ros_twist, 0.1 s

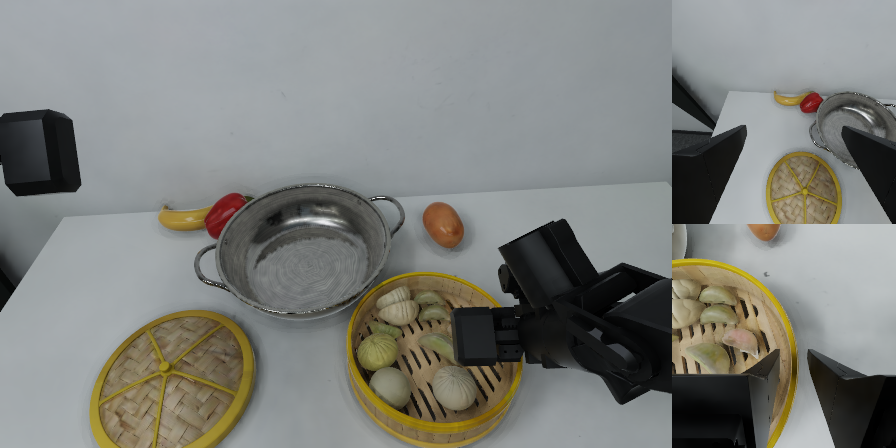R 303 -198 69, 54 -1 -84, -4 -100 -1, 25. L 357 306 335, 76 3 -65, 3 -100 -1, 86. Camera 35 3 549, 71 3 -70, -3 -100 -8

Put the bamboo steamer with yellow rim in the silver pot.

right_twist: {linear: {x: 0.003, y: 0.001, z: -0.021}, angular: {x: 0.00, y: 0.00, z: 0.00}}
right_gripper: {position: 0.025}
left_twist: {linear: {x: 0.000, y: 0.000, z: 0.000}, angular: {x: 0.00, y: 0.00, z: 0.00}}
left_gripper: {position: 0.086}
